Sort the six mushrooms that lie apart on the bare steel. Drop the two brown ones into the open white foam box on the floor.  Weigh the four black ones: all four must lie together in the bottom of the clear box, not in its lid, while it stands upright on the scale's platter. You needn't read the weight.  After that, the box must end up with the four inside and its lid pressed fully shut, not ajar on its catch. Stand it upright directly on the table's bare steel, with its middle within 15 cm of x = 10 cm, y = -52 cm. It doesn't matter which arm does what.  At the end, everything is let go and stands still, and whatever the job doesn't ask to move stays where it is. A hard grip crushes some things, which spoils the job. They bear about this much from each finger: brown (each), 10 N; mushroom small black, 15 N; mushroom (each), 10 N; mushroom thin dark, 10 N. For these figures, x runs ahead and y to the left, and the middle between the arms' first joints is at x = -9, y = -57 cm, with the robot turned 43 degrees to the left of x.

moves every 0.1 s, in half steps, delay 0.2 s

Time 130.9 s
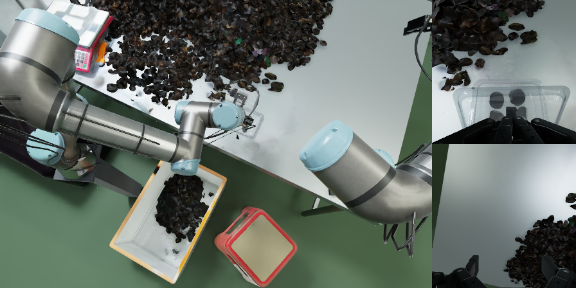C571 R658649393501588547400499504087 L528722358519589540590500457000

L516524534477500511500
L516526537476500512500
L512520530481500510500
L512524530481500510500
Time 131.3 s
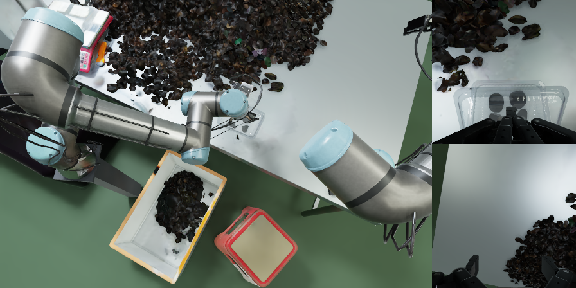C571 R658649393501588547400499504087 L530725362515593532590500457000

L512526527481500510500
L512528527479500510500
L512530527479500510500
L510524521483500508500
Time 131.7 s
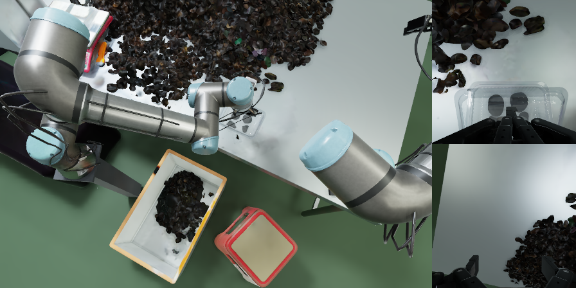C571 R658649393501588547400499504087 L531728365512596524590500457000

L507526518483500508500
L505526514483500508500
L504526513483500508500
L504526513483500508500
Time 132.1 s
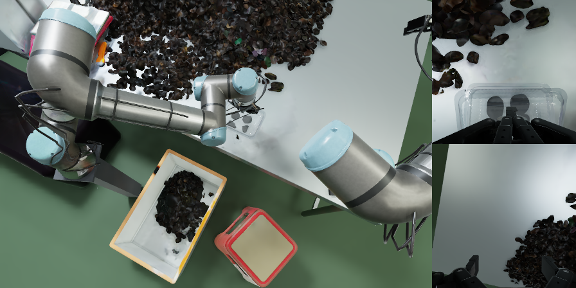C571 R658649393501588547400499504087 L532731367509598518590500457000

L503524511484500510500
L503524511486500508500
L504522510487500507500
L503518509489500505500
